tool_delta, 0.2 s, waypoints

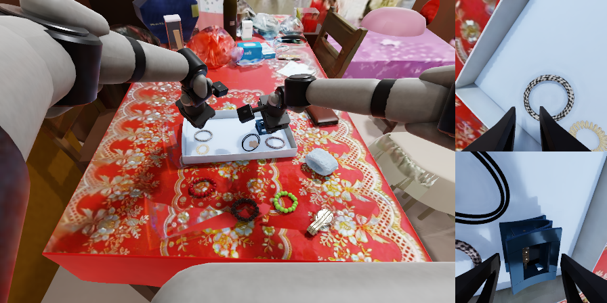R 128 462 572, -6 92 38, -22 -39 90, 57. L -91 441 549, 1 93 37, 68 26 -68, 22. Base. Camera 493, 0 72 70, 100 1 0

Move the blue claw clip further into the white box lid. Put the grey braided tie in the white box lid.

R500500500500500500501 L501498476500501500504 B500500500
